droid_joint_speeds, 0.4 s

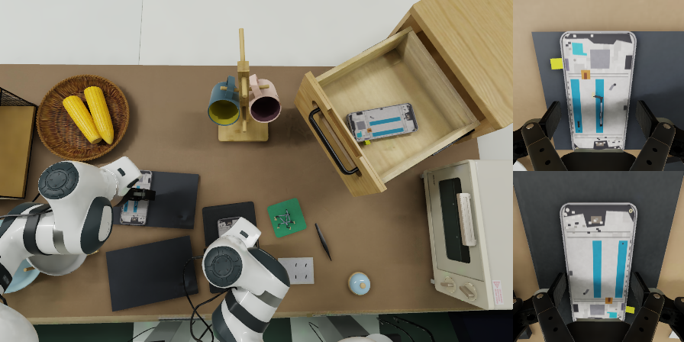R joints 33 19 17 -116 -7 134 48, 379 72 14, 0 0 -100, 11 -99 0, 83. L joints -11 8 5 -128 -1 135 3, 534 361 27, 0 0 -100, -9 -100 0, 88. Camera 468 28 873, 16 -4 -99, -2 -100 3

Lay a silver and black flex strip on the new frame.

[-0.01, -0.04, 0.01, 0.01, 0.03, -0.05, -0.02, 0.00, 0.00, -0.17, 0.00, 0.10, 0.02, -0.27, -0.02, 0.00]
